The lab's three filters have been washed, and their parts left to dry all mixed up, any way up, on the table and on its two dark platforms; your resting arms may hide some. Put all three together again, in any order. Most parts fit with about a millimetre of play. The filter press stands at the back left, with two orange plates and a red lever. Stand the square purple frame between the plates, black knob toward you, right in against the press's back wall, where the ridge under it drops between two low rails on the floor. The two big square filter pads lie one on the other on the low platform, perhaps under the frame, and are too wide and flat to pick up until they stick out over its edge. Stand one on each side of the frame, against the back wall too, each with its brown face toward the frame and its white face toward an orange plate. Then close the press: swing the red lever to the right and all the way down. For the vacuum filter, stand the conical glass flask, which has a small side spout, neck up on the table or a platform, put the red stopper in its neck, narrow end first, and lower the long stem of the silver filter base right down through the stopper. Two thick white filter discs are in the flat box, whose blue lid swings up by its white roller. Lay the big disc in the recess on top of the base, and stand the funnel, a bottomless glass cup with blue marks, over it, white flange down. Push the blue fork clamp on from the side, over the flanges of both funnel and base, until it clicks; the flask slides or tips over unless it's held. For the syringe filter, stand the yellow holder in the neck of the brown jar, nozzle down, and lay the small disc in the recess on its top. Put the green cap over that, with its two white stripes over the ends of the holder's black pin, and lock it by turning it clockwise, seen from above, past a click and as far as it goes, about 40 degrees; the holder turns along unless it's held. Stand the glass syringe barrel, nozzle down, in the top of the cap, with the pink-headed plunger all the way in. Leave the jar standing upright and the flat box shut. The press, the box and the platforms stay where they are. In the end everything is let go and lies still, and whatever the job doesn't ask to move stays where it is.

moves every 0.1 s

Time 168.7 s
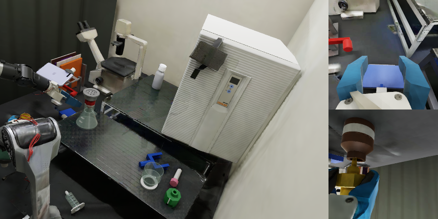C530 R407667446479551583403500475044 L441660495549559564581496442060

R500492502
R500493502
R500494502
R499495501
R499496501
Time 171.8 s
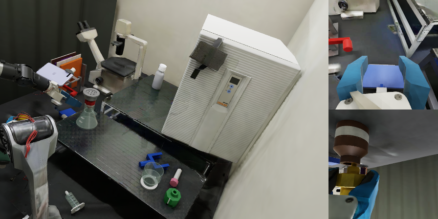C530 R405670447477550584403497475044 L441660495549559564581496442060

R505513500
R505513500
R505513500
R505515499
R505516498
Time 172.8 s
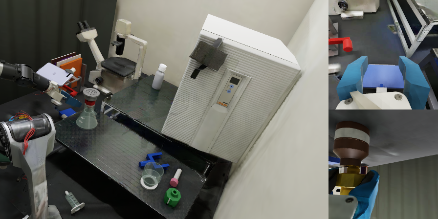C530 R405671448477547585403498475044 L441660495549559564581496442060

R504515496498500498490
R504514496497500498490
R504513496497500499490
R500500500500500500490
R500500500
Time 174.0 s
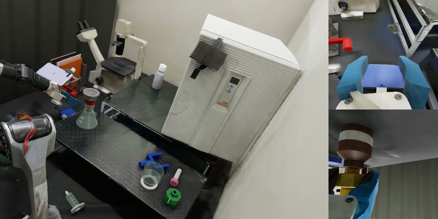C530 R407672446479549584403500475044 L441660495549559564581496442060

R500497497
R499487502
R498485503503499502490
R498488503503500503490
R498490503502500503490
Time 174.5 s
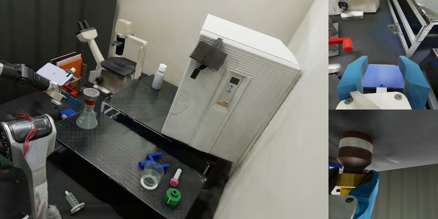C530 R407674445479551583403500475044 L441660495549559564581496442060

R498493503502500502490
R498495503503500501490
R498498503
R497500503
R497500503
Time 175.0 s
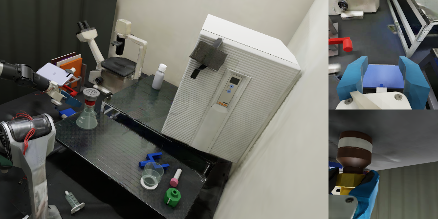C530 R407674446478550584403499476044 L441660495549559564581496442060

R498503502
R498506501
R498505501
R498505500
R498506499
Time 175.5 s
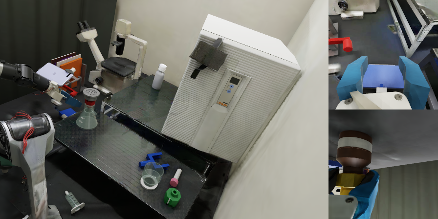C530 R407674447478548585403499476044 L441660495549559564581496442060

R499506499
R498506499
R498506499
R498506499
R499506499
R499505499
R499503497
R499501496
R499501497
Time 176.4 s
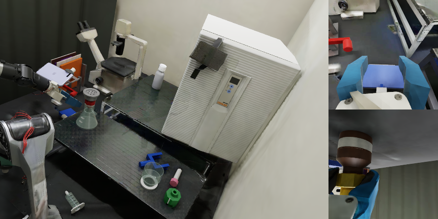C530 R407674447478548585403500475044 L441660495549559564581496442060

R499501497
R499501497498499500517
R499501497498499501517
R499501497498499501514
R499493501
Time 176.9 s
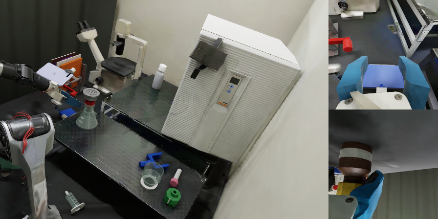C530 R408678444478552583403500474060 L441660495549559564581496442060

R498488504503501502500
R498488505503501502500
R498488505503501502500
R498489504503501502500
R499490504503500501500
R501494494 L496505493497500501500
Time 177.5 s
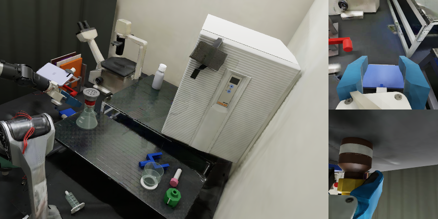C530 R408676445478550584403499475060 L441660495549559564581496441060

R502498484 L491509487495500503500
R504491475502499503500 L481520475491500507493
R505485470501499507500 L472529465488499510493
R504462478504499514500 L469534462487499512494
R500443488507498520500 L469535463488500513500
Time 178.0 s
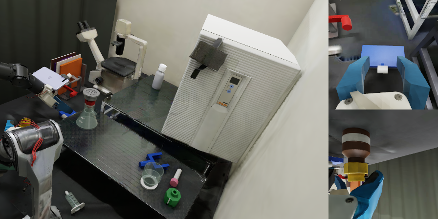C530 R408665438472542586404488474060 L433668485542571556581498442052

R502431494509497522500 L483531480492500508500
R507429496509497521500 L495527496495500504500
R517435496509499517500 L501517502
R524440497509500514500 L501512502
R533446500510504510500 L500506501
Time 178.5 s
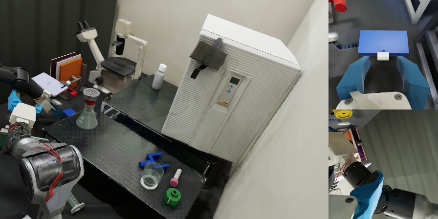C530 R414631438463516592411464471060 L431675482538576552581500441051

R539449503510506508500 L500504501
R547455507510510505500 L500504501
R553458510510513503500 L500503501
R558462511510517501500 L499503500
R563463513510519500500
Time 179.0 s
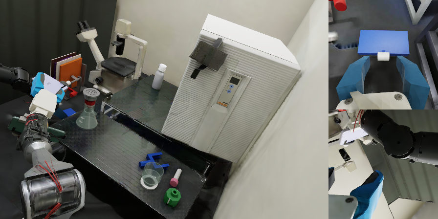C530 R434612442479499598410460481060 L431676482538576552581499442051

R570467513509522498500
R573470512508523497500
R574475509506524496500
R576478507504525495500
R576482504502525495500
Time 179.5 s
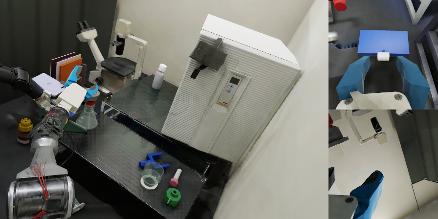C530 R465599447512489599408463507060 L431676482538576552581499442051

R575485503500524494500
R564490504499519495500
R553494505498515495500
R537497506498510496500
R526500507497506496500
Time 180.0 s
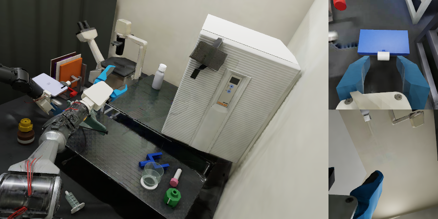C530 R490592447537485592411465530060 L431676482538577552581499442051

R512504508496502497500
R502506508496500498500
R496508507496498498500
R496509507497498498500
R496509506497499498500
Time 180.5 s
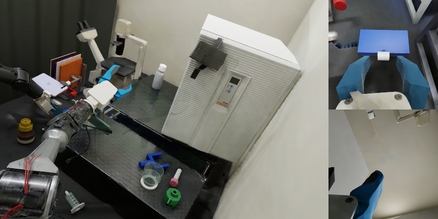C530 R493591447538485591411466532060 L431676482538577552581499442051

R496509506497499498500
R497508505497499498500
R497506503
R498504502
R499502501
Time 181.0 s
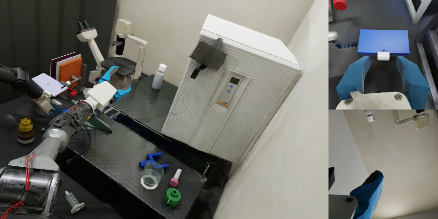C530 R492593449537487592411468531060 L431676482538577552581499442051

hold
hold
hold
L503504504
L505508506
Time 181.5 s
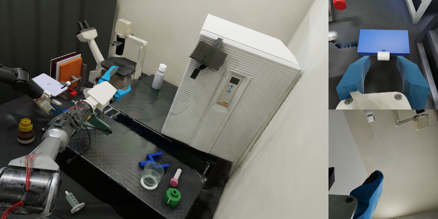C530 R492593449537487592411468532060 L431677482538577551581499442051

L506509508
L506505507
L506501507
L507499508
L507500509
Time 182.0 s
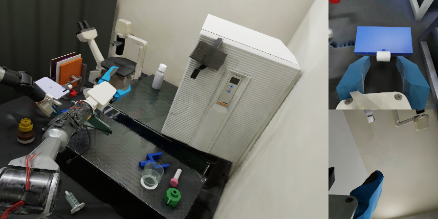C530 R492593449537487592411468532060 L432681484538578550581499442051

L506499508
L505499508
L506498508502501499500
L505497507
L504495506
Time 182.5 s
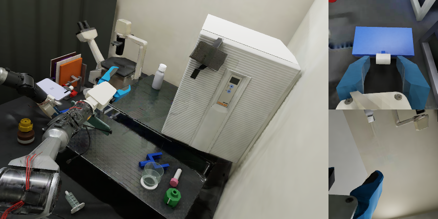C530 R492593449537487592411468532060 L433683485538578550581498442051

L503494505502500499495
L503494505502500500495
L503495504
L503495504
L502496502
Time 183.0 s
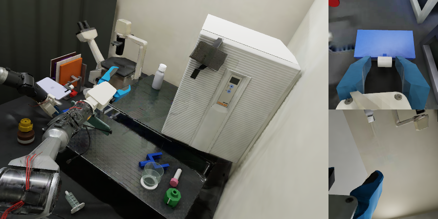C530 R492593449537487592411468532060 L433682486538577551581499441047

L502498501
L501499500500500500460
L500500499500500500460
L500501498500500500469
L499501499499500500477
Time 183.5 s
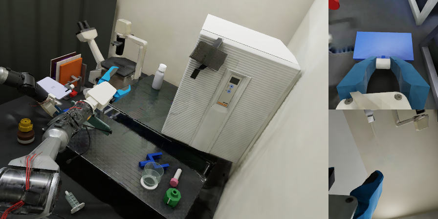C530 R492593449537487592411468532060 L434682487538576552581499441024

L499501499499500500477
L499501499500500500477
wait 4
L501493502
L503486505501500499490
L505480508502500499490
L507475512503500498490
L510473515504500497490
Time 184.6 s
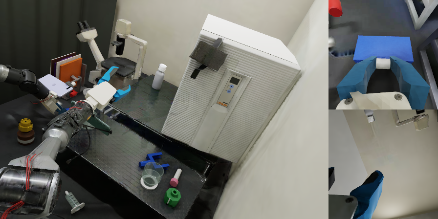C530 R492593449537487592411468532060 L435677488539576552581499441024

L512473517504500497490
L513476519504500497490
L513480520503500498490
L513484520503500498490
L514487521503500498490
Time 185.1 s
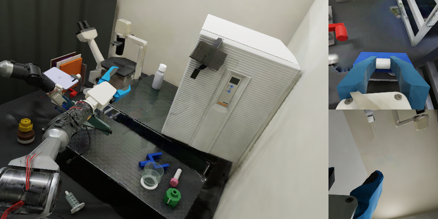C530 R492593449537487592411468532060 L441669495542571556581499441024

L514490522503500498490
L515492523
L515495522502500499490
L514498522502500499490
L514501522503500498490
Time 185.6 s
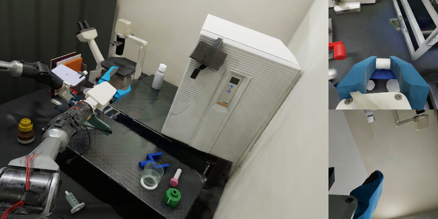C530 R492593449537487592411468532060 L447667504543568559581499441024

L514503522503500498490
L510503516
L509505514
L508506514501500499490
L508506514
